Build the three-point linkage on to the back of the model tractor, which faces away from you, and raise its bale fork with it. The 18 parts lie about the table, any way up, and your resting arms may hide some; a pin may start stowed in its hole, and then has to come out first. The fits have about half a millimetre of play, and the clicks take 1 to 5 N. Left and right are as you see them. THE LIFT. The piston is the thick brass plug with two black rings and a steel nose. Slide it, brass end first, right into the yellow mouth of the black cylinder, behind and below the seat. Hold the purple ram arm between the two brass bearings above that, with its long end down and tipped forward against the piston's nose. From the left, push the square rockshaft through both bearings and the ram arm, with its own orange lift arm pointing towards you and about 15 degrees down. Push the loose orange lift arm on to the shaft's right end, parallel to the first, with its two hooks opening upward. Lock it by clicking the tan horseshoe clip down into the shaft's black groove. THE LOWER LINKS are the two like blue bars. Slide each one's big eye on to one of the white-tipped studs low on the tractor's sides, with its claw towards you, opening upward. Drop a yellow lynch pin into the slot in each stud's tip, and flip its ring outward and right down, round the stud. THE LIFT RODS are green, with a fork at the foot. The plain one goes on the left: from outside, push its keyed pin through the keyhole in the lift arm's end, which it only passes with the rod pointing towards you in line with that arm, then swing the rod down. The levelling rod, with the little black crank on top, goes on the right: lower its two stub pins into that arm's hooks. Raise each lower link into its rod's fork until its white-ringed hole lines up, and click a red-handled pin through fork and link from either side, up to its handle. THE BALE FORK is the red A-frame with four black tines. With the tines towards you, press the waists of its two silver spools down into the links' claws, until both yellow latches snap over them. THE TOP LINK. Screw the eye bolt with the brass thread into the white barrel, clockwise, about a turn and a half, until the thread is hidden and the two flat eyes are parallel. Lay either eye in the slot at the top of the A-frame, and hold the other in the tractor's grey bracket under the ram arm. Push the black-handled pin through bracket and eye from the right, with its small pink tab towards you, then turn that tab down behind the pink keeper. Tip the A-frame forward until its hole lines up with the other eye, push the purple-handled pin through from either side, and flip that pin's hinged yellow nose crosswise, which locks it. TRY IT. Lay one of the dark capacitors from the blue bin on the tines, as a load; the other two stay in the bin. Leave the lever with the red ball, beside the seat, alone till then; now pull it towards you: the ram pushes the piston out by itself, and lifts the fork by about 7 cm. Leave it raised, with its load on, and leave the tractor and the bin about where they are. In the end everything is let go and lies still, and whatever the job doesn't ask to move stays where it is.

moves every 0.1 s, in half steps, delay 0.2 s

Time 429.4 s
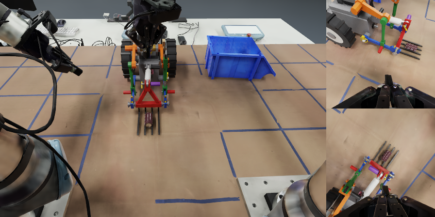C544 R486575382494600500424496435001 L430591379556580523543497410000

R527494708508422506500
R527502714508422506500
R527504716508422506500
R527508714508422506500
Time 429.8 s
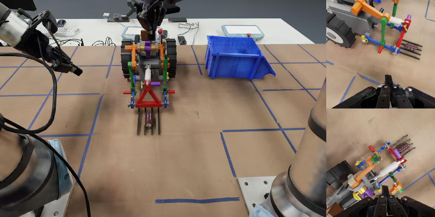C544 R489572405491600500449496414001 L430591379556580523543497410000

R527510712508424506500
R524516690508432506500
R523524667508440506500
R518536623506454504500
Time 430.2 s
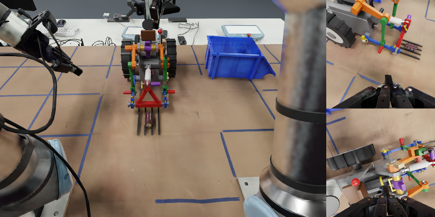C544 R492572430489599500480498402001 L430591379556580523543497410000

R513546589504468504500
R507550552502480502500
R504550530502488500500
R501542516
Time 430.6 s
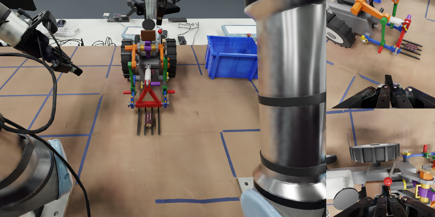C544 R494576447486599500501500400001 L430591379556580523543497410000

R502536506
R502526502
R502516500
R502510500
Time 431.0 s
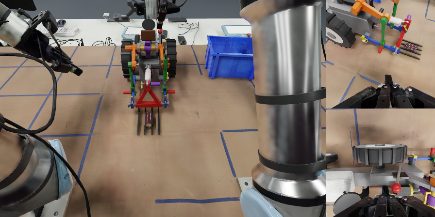C544 R494582449486599500504501400001 L430591379556580523543497410000

R500504500
hold
hold
hold
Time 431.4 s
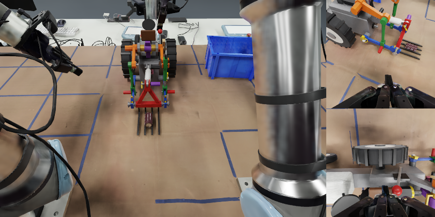C544 R495583449486599500505501400001 L430591379556580523543497410000

R500500496
R501498490
R501496482
R501492476
R499488472
R500488470
R500488468
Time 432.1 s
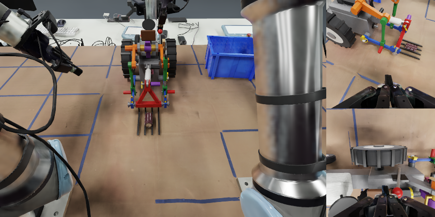C544 R495584448487599500505500400000 L430591379556580523543497410000

R500488468
R498488468
R498488468
R498490468
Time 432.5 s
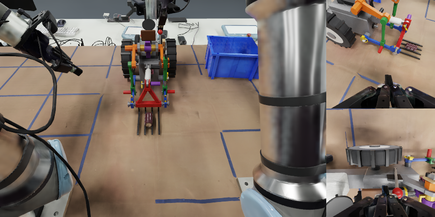C544 R495583445487599500505500400000 L430591379556580523543497410000

R500490468
R500492470
R500492470
R499492474
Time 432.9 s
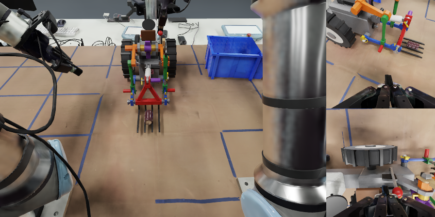C544 R495583441487599500505500400000 L430591379556580523543497410000

R499492478
R499492480
R499494484
R499494484
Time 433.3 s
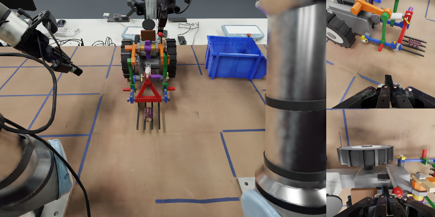C544 R495583438487599500505500400000 L430591379556580523543497410000

R499494486
R499494486
R499494486
R499494490
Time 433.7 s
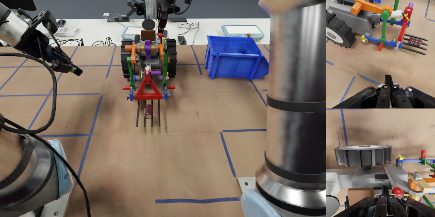C544 R495583436487599500505500400000 L430591379556580523543497410000

R498494492
R498494494
R498494496
R498494496
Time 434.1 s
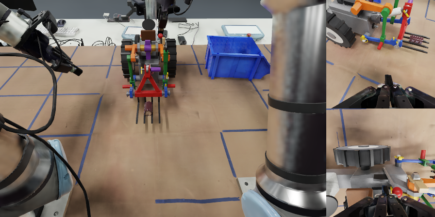C544 R496583436487599500505501400000 L430591379556580523543497410000

R498494496
R498494496
R498494496
R498494496
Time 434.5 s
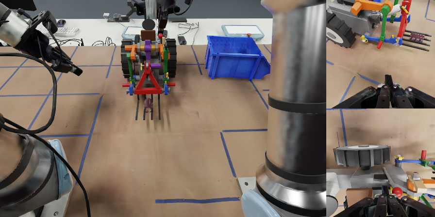C544 R496583436487599500505501400000 L430591379556580523543497410000

R498494496
R498490498
R498486498
R502470502
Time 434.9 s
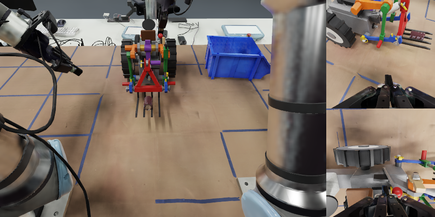C544 R496583436487599500505501400000 L430591379556580523543497410000

R506454504
R514424509
R524400509
R530386510
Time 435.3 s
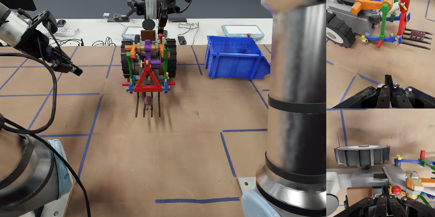C544 R496580436487599500505500400000 L430591379556580523543497410000

R534378506
R528394503
R524412501
R516438501
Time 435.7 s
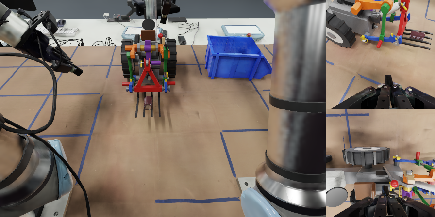C544 R499569437487599499505500400000 L430591379556580523543497410000

R510458501
R506474500
R502482500
R502486500
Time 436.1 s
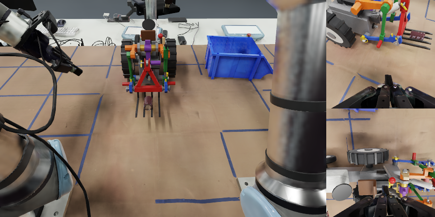C544 R501561437487599499505500400000 L430591379556580523543497410000

R500490498
R500490498
R500494498
hold
